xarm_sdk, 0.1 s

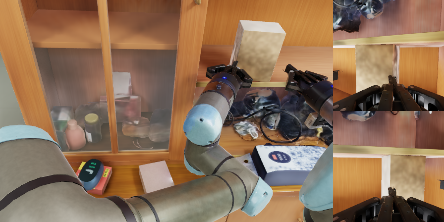R 657 -429 451, 98 20 0, -20 98 0, 0. L 683 -274 447, 88 -48 0, 48 88 0, 1. Camera 4 1 816, 78 -10 -62, -8 -100 6
right.set_servo_cartesian([656.8, -429.4, 450.7, 9.0, 89.7, 20.7])
right.set_gripper_position(0)
left.set_servo_cartesian([682.6, -273.7, 447.0, -150.4, 89.9, -179.0])
left.set_gripper_position(6)

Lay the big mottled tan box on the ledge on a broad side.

right.set_servo_cartesian([689.4, -433.9, 450.6, 19.6, 89.7, 31.2])
left.set_servo_cartesian([714.3, -277.4, 447.0, -141.5, 89.9, -170.0])
left.set_gripper_position(5)
